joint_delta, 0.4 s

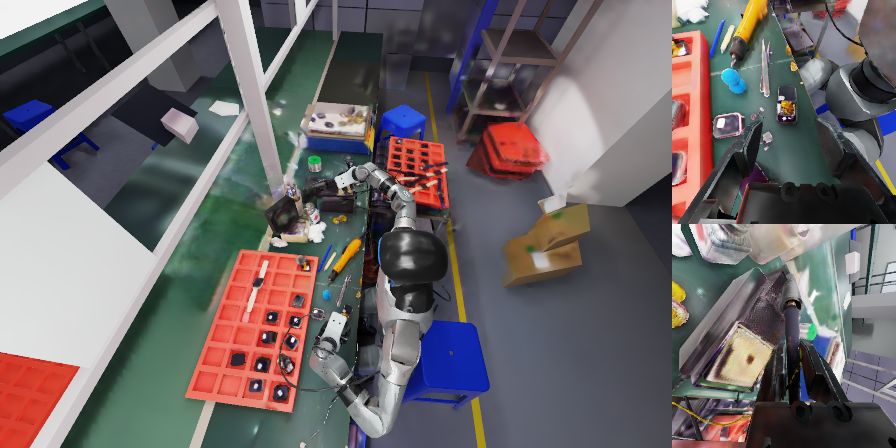R joints 10 -74 -27 36 -5 -9 43, 239 -520 173, 68 -34 -65, 45 -51 74, 14. L joints -17 55 -29 -24 -11 16 -72, 158 51 61, -22 -73 -65, -96 28 0, 56. Camera 141 293 974, 8 -58 -81, -99 -14 0

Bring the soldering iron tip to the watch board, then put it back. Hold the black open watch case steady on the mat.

R472501523514493494493486 L500500500500500500500501
